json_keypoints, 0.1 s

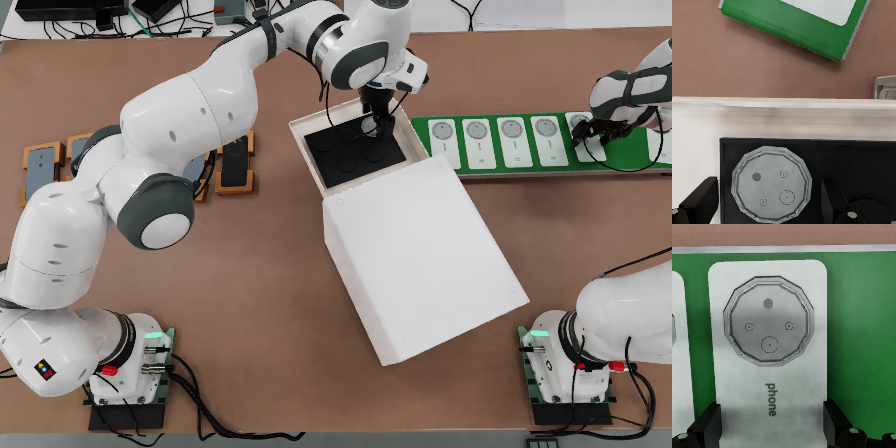R 524 -689 59, 0 1 -100, 3 -100 -1, 73. L 481 -76 234, 0 -1 -100, -92 -38 1, 74. Camera -76 3 1047, 35 2 -94, -1 -100 -2
{"right": {"points": [524.3, -689.2, 179.1, 522.6, -641.9, 59.4, 525.1, -735.1, 58.9]}, "left": {"points": [481.2, -74.1, 354.2, 437.7, -93.8, 234.4, 524.7, -57.7, 233.9]}}

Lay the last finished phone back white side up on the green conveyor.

{"right": {"points": [519.4, -692.3, 179.9, 518.6, -650.4, 60.0, 519.5, -733.7, 59.9]}, "left": {"points": [480.7, -75.0, 350.4, 437.4, -94.2, 230.6, 523.7, -58.1, 230.2]}}
